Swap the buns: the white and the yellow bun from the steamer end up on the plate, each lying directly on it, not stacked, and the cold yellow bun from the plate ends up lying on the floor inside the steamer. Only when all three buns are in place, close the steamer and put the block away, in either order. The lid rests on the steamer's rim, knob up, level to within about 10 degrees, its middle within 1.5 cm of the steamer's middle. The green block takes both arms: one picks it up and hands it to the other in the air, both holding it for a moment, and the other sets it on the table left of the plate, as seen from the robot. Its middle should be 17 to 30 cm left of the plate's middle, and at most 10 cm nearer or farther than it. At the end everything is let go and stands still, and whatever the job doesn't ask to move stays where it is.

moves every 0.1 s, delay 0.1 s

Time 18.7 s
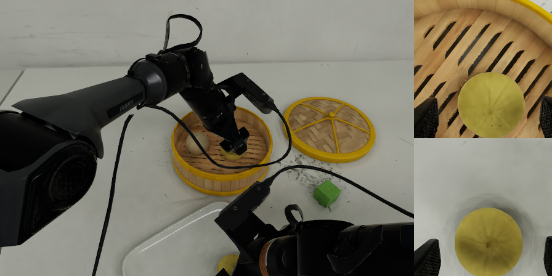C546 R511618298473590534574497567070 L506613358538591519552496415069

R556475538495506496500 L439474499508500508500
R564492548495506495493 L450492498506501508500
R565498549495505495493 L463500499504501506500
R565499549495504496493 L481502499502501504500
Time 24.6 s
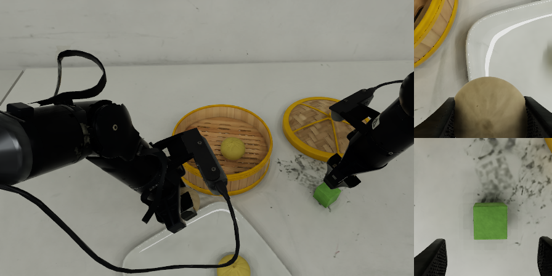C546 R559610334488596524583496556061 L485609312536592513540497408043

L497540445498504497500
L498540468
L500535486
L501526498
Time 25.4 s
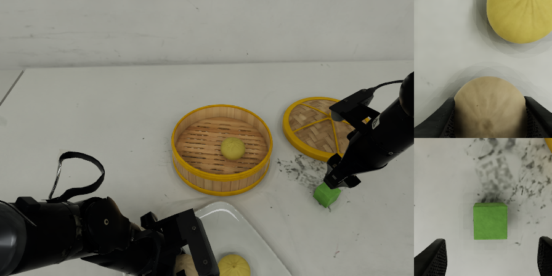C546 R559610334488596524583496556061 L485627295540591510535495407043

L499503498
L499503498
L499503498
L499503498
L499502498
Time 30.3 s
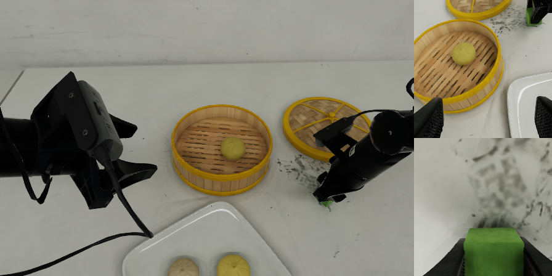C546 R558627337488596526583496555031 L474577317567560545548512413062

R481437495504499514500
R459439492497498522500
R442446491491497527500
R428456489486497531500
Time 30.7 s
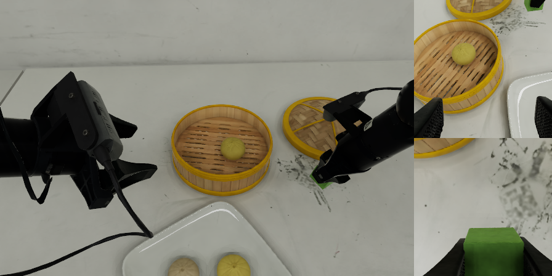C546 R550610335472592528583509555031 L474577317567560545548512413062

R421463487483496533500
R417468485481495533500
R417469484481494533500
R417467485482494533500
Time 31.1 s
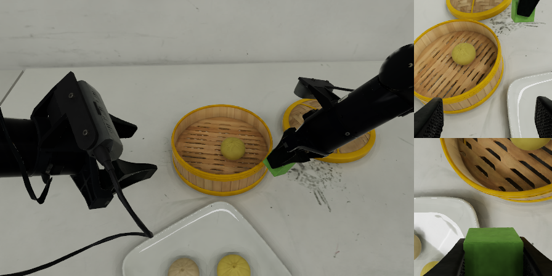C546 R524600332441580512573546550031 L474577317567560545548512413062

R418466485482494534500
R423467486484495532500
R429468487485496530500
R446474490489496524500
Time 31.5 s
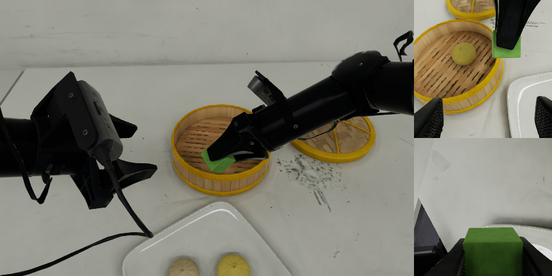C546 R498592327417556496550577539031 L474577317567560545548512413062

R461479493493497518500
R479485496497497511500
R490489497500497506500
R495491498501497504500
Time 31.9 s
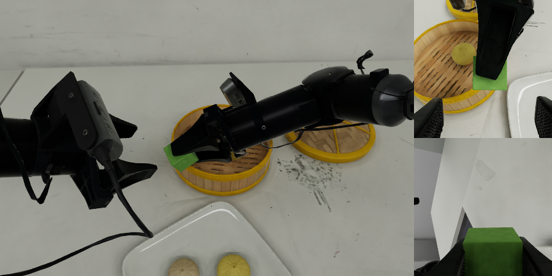C546 R485589325409541491537587532031 L474577317567560545548512413062

R497493497501497503500
R497493497501497503500
R497494497501497503500
R498495498501498502500
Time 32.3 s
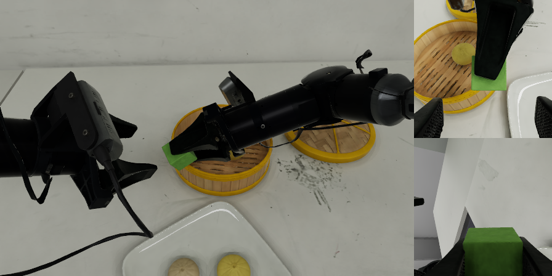C546 R485588325409540491535588532031 L474577317567560545548512413062

R498497499
R499498499
hold
hold
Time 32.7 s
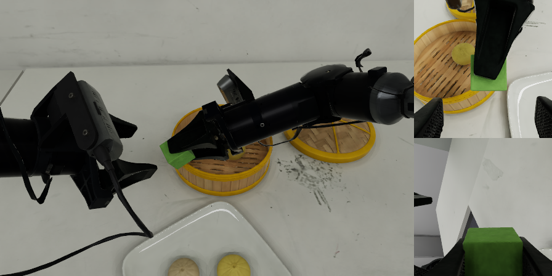C546 R484587325409539490534588534031 L474577317567560545548512413062

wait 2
L509508506
L517516512
L524524518
L527530521
L522528517
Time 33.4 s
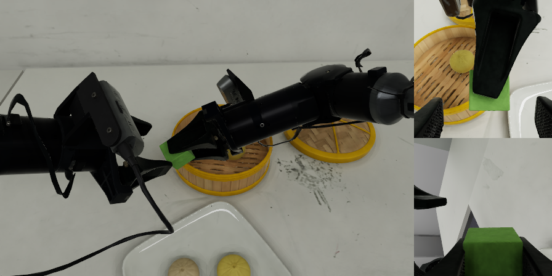C546 R484587325409539489534588534031 L480580320568558545548511413062

L516524512
L508517506
L504512502
L502510499
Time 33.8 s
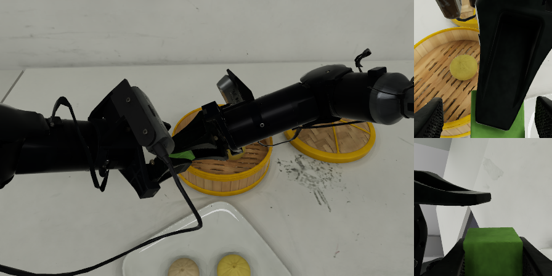C546 R484587325409539489534588534031 L485584325567558546549512413062

L501510499
L501509498
L501509498
L500508498
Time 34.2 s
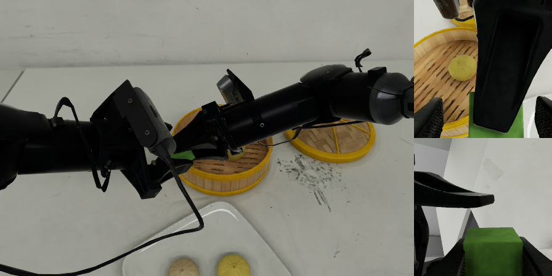C546 R484587325409539489534588534031 L485585325567558545548512413062

L500506499
L500504500
hold
hold
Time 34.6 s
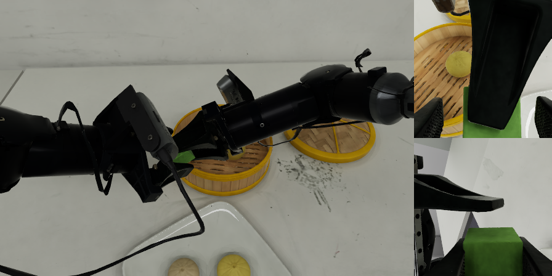C546 R484587325409539489534588534031 L485587324567559545548512413062

hold
hold
L500500500500500499462
L500500500500500499462
L500499500500500499476
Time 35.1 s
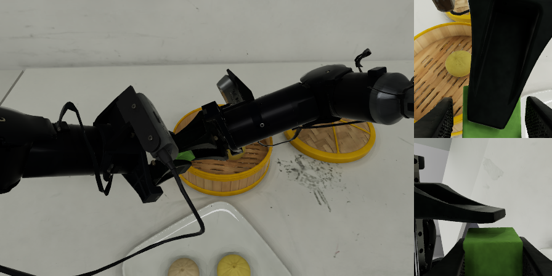C546 R484587325409539490534588534031 L485587324567559545548511413040

L499499500500500500494
L499499501500500500494
L499499501500500500494
L499499500500500500504
L500499500
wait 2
R500500500500500500527
R500500500500500500527
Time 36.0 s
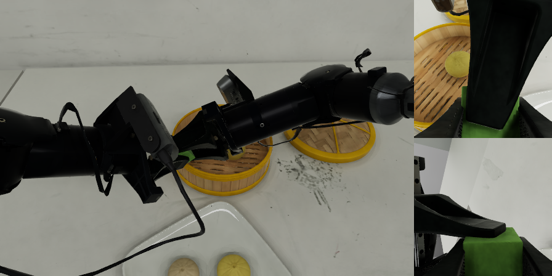C546 R484587325409539490534588534031 L485587324567559545548511413031

R500500500500500500516
hold
hold
hold
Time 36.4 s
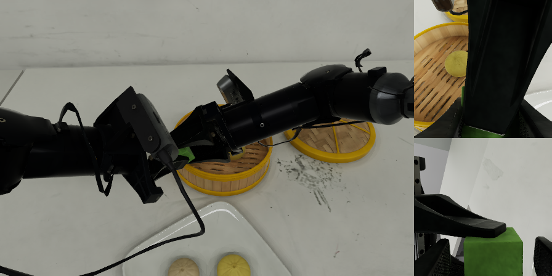C546 R484587325409539490534588534056 L485587324567559544548511413031

R513496502501501497500
R526491504503503494500
R547490511505505488500
R564492520507507483500
R571505532509509479500 L489507495497495501500
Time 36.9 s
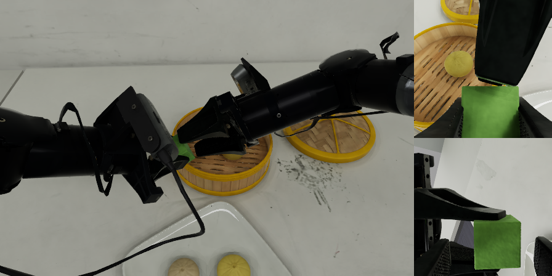C546 R493583327411545494541584536056 L485587324567559544548511413031

R571516540510510477500 L477515489494491502500
R568522546511510476494 L457528479489483504500
R567523550511510475494 L443537472486477507500
R567522552511511475492 L435542468483473508500
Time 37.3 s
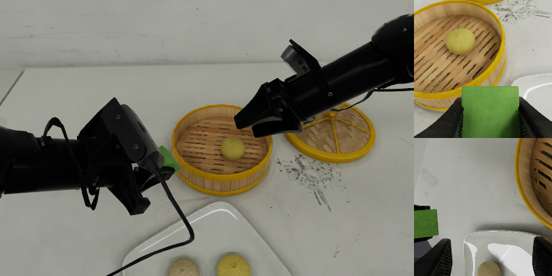C546 R516586338425565507562568539053 L477592319561564546557505418031

R568525554511511475495 L432544468483471508500
R569527554511512475494 L431545467483471508500
R569527556512512475500 L431545466483472508500
R570525556513512476495 L439551469484475507500
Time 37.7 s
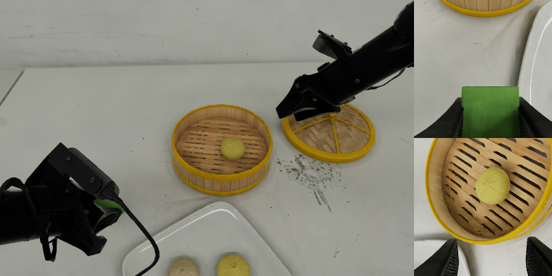C546 R537593354446581522581544538044 L455605308540578548580497440031

R570524556513512476500 L448558471485479506500
R570523556513512476495 L467556479490487504500
R570523556513512476500 L481551489495493503500
R560519548511510479500 L491537496499497502500
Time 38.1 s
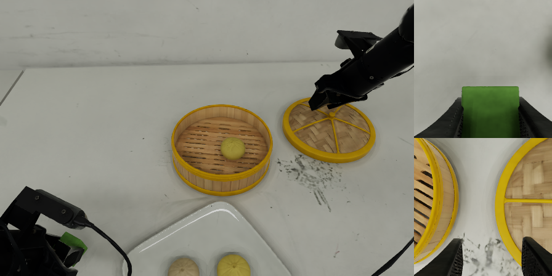C546 R559600370471588537593517533039 L440621299526587543591493459031

R550514540509508483500 L495528498501498502500
R532507526507505489500 L496516498
R519502516505504494500 L497510496
R510500510504502497500 L498506495
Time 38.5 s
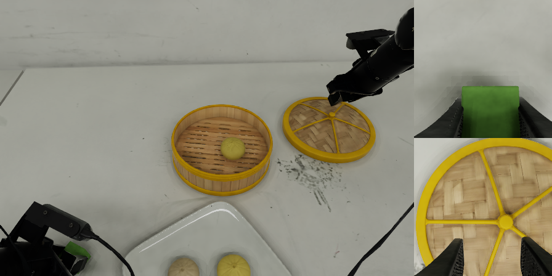C546 R572604379488589544596499527038 L438629300524586544591495460031

R507499508503502499500 L499506494
R507499508503501499500 L499506493
R507499508503501499500 L499506493
R506499507 L499505495
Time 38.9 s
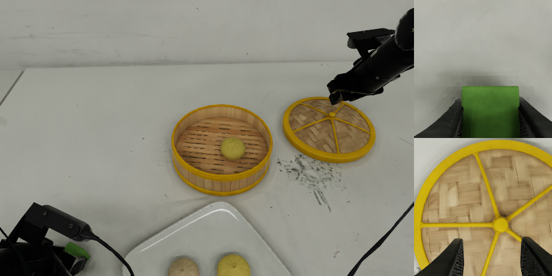C546 R573604380489588545596498526038 L438629299524587544592495461031

R504500504 L499503497
R502500502
hold
hold
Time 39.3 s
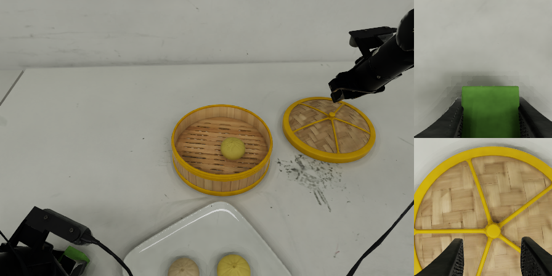C546 R574604381490588547597497526038 L438630298523587543592495461031

hold
L500500500500500500530
L500499500500500500530
L500499500500500500520
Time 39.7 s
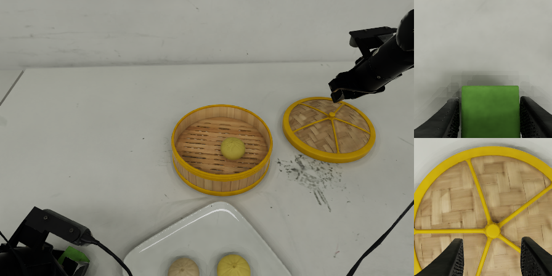C546 R574604381490588547597497525038 L438630298523587543592495461048

hold
hold
hold
R500506501 L499490498
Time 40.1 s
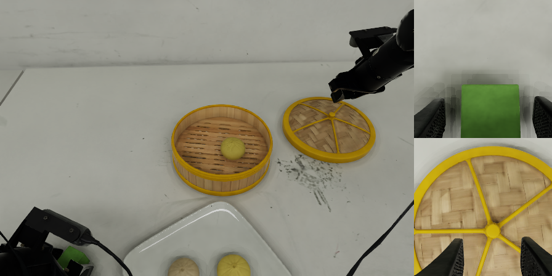C546 R574604381490588547597497525038 L438630298523587543592495461059

R499512503 L498481496
R499520505 L498470494
R498526505 L498462494
R497531505 L497456492
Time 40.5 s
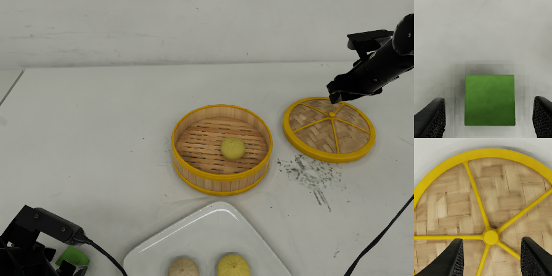C546 R574607383490587548597497525038 L437625296523587543592495461059

R497534504 L496454490
R496529503 L497462491
R495524502 L499471493
R495518501 L500483496
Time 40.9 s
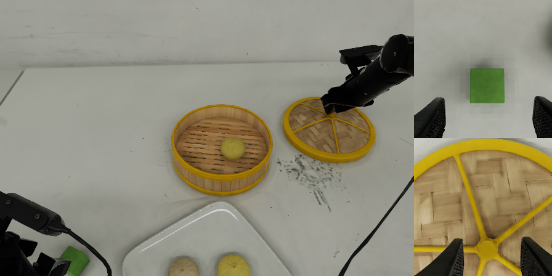C546 R574616385491587548597496525038 L436612293523588542592494461059

R495515500 L500490500
R495511499 L499493502
R495508497 L499494503
R495505497 L499494503
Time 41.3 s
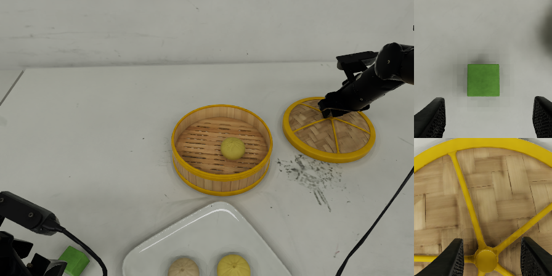C546 R574620386491587548597496525038 L436610292524588541592494461059

R495504497 L500494503
R495504496 L500495503
R495504496 L500497502
R496503497
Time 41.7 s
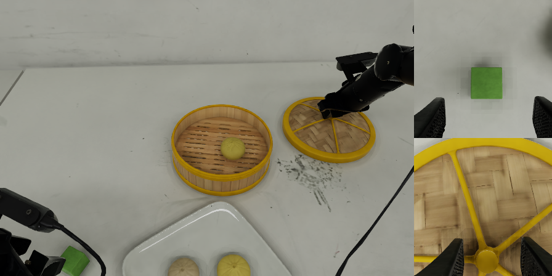C546 R574621386491587548597496525038 L435609292523587543592495461059

R498501498
hold
hold
hold
R499499500500500500463
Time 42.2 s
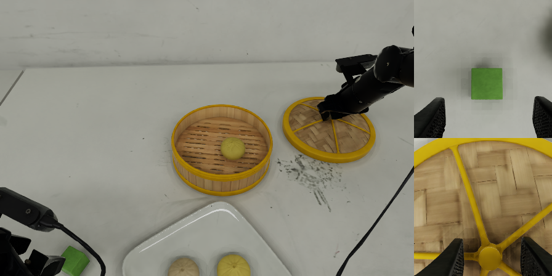C546 R574621386491588547597497525038 L435609292523587543592495461059

R499499500500500500463
R499499500500500500479
R500500500500500500487
R500500500500500500487
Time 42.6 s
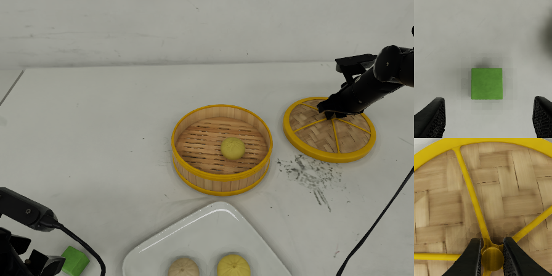C546 R574621386490588547597497525015 L435609292523587543592495461059

R500500500500500500487
R500493500
R500486499
R500470499
R500454499
R492434499502499500490
R485422498503498500490
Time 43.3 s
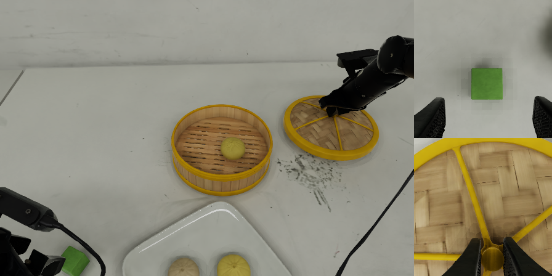C546 R573616384490589544597498526015 L435609292523587543592495461059

R463435491503495500490
R447452484502493500490
R434473479502491500490
R429484477501490500490
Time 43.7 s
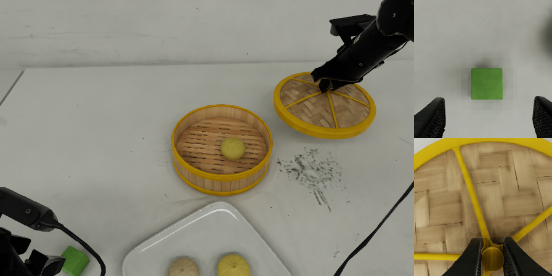C546 R561598382487588545595498532015 L435609292523587543592495461059

R430488478502490500490
R431491477502491500490
R432491478502491500490
R432491478502491500490
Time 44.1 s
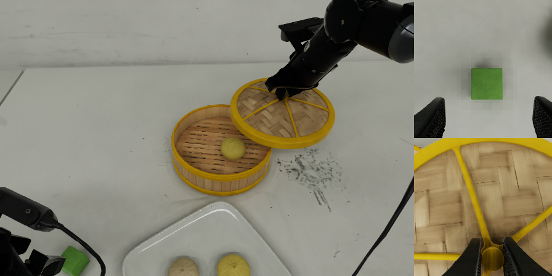C546 R536597374481588543590498543015 L435609292523587543592495461059

R434493481502491500490
R436495482502492500490
R451501487501494500490
R465506492501496500490
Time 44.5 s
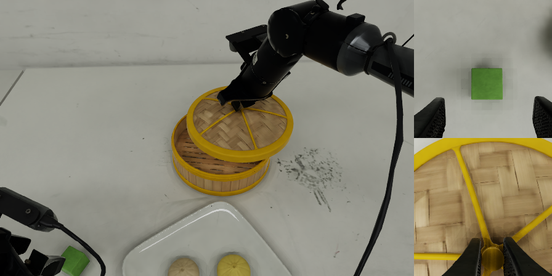C546 R513597367477588541584498553015 L435609292523587543592495461059

R483508498
R494509503
R499503506503501501490
R500499506503501501490
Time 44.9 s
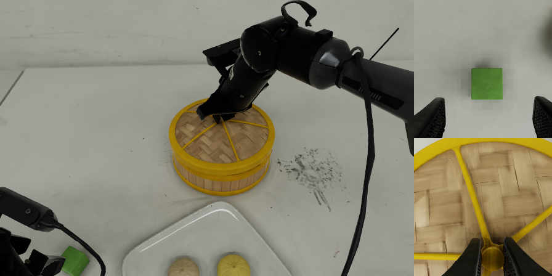C546 R506602364476589539582498557015 L435609292523587543592495461059

R501496506503501501490
R501495506503501501490
R502494506503501501490
R502494505
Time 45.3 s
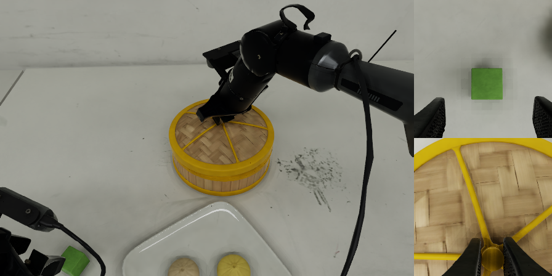C546 R506603364476589539583498556015 L435609292523587543592495461059

R501495504
R501495503
R500495501
R500496501
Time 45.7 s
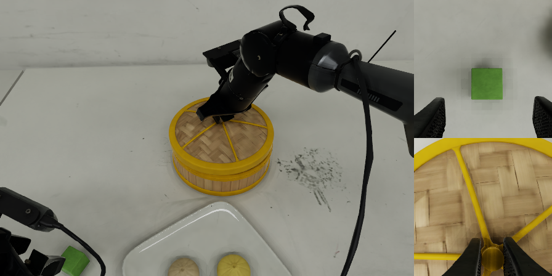C546 R506602365476588541583497556015 L435609292523587543592495461059

R500496501
R500497501
R500498500
hold
hold
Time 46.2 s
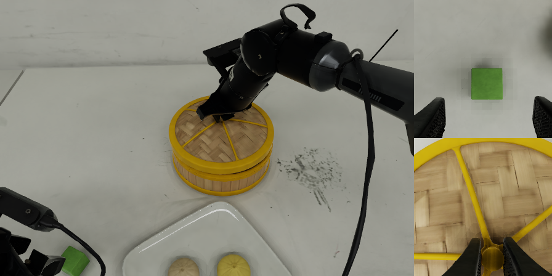C546 R506602365475588541583497556015 L435609292523587543592495461059

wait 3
R501503501
R502506502
R502509502
R502512502
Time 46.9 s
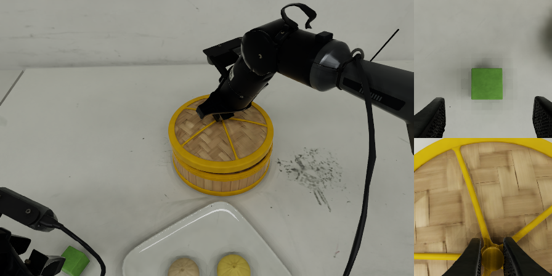C546 R506601365475587542583497556015 L435609292523587543592495461059

R502510501
R501507501
R501506500
R501505500
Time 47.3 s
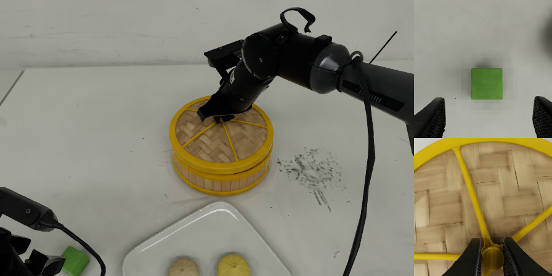C546 R506603366475587542583497556015 L435609292523587543592495461059

R501506500
R501506500
R501505500
R501505500
R500504500
R500502500
hold
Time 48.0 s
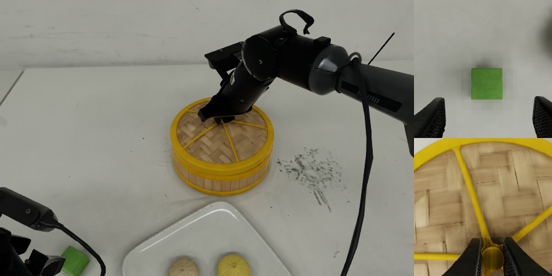C546 R506604366475588542583497555015 L435609292523587543592495461059

hold
hold
R500499500500500500527
R500499500500500500527
R500499500500500500520
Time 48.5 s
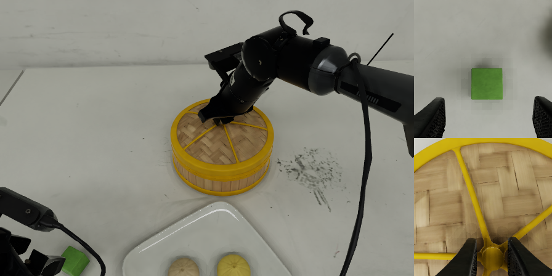C546 R506604366476588542583497556029 L435609292523587543592495461059

hold
hold
hold
R502490497
R504481494
